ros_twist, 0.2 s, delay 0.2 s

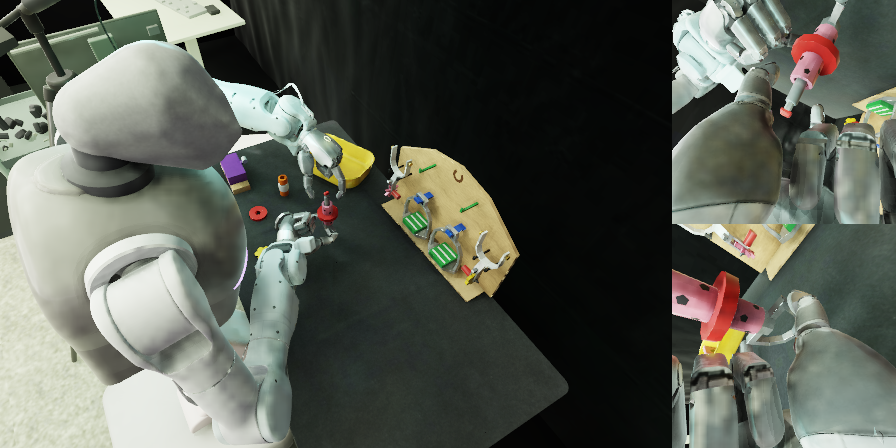R 407 38 99, 100 1 -7, 0 -100 -9, 65, tips -58 -60 202, -56 -139 201, -27 -79 96, -7 -82 91, 12 -87 82. L 416 63 192, -24 -42 -88, 84 -54 3, 57, tips -56 63 197, -57 132 198, -26 79 97, -7 82 92, 11 86 82. Camera 86 -554 926, 32 54 -78, 86 -51 0

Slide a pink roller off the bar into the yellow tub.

right_twist: {linear: {x: 0.000, y: 0.000, z: 0.000}, angular: {x: 0.00, y: 0.00, z: 0.00}}
right_gripper: {position: 0.021}
right_thumb: {thumb_x: 0.000, thumb_y: 0.000, thumb_z: 0.000}
right_index: {index_x: 0.000, index_y: 0.000, index_z: 0.000}
right_middle: {middle_x: 0.000, middle_y: 0.000, middle_z: 0.000}
right_ring: {ring_x: 0.000, ring_y: 0.000, ring_z: 0.000}
right_little: {little_x: 0.000, little_y: 0.000, little_z: 0.000}
left_twist: {linear: {x: 0.003, y: -0.010, z: -0.011}, angular: {x: 0.02, y: -0.05, z: -0.15}}
left_gripper: {position: 0.055}
left_thumb: {thumb_x: 0.000, thumb_y: 0.000, thumb_z: 0.000}
left_index: {index_x: 0.000, index_y: 0.000, index_z: 0.000}
left_middle: {middle_x: 0.000, middle_y: 0.000, middle_z: 0.000}
left_ring: {ring_x: 0.000, ring_y: 0.000, ring_z: 0.000}
left_little: {little_x: 0.000, little_y: 0.000, little_z: 0.000}
